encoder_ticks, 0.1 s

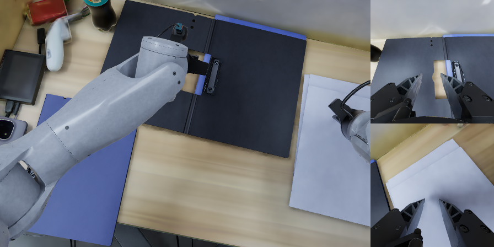R joints -76 -46 66 -82 105 29 -54, 475 -360 24, 41 -9 -91, -60 -77 -20, 30. L joints 46 -75 -31 -71 -83 43 51, 568 35 78, 55 -5 -83, -15 -99 -4, 39. Camera 142 -22 874, 33 3 -94, 10 -100 0
1181,1522,2800,1110,3244,2375,1438,30,2568,1194,1690,1242,1106,2540,2632,39

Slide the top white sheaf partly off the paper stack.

1084,1543,2850,1024,3246,2359,1422,30,2568,1194,1690,1242,1106,2540,2632,38
